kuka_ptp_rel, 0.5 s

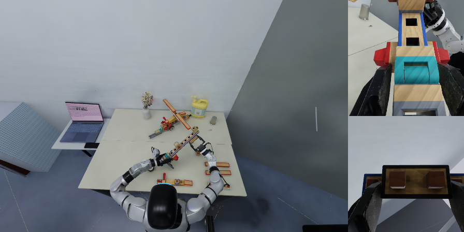R joints -70 -59 98 41 -75 62 -38, 420 -163 255, 69 66 30, -57 74 -35, 63. L joints -46 61 -39 -18 -93 19 -11, 309 1 201, 41 -90 -12, -80 -42 42, 48. Camera -57 -44 1066, 65 2 -76, 3 -100 -1

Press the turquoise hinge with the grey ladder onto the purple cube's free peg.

R: PTP_REL {A1 0.05, A2 -0.05, A3 0.00, A4 0.06, A5 0.10, A6 0.05, A7 0.02}
R: GRIP(22.8)
L: PTP_REL {A1 0.57, A2 4.30, A3 1.97, A4 -1.04, A5 -2.78, A6 0.68, A7 -1.80}
L: GRIP(51.2)
